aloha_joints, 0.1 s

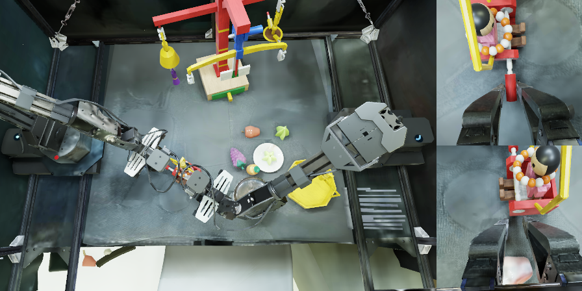R joints 28 36 0 -59 46 104, -147 65 30, 38 59 -71, 83 -55 -1, 17. L joints -9 -6 57 -28 15 48, -73 172 35, -21 -40 -89, -85 53 -4, 13. Camera -257 -3 828, 29 0 -96, -2 -100 0
[-0.163, -0.099, 0.993, -0.494, 0.259, 0.841, 0.20, 0.497, 0.634, 0.002, -1.032, 0.808, 1.813, 0.27]

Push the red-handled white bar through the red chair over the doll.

[-0.161, -0.099, 0.989, -0.485, 0.259, 0.832, 0.00, 0.497, 0.634, 0.003, -1.028, 0.805, 1.807, 0.26]
